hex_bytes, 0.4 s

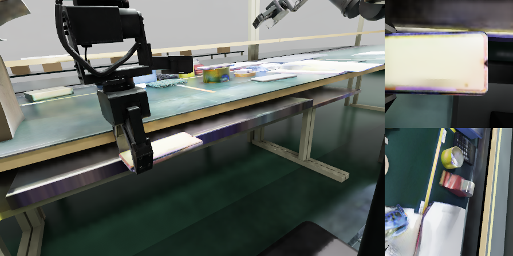R 291 -61 984, -58 59 56, 70 0 71, 107. L -114 166 314, 0 100 0, 57 0 -82, 74. Camera 126, -3 35 94, 100 9 0

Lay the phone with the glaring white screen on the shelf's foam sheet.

80080080080080080000080D80A8277EB807486B1C
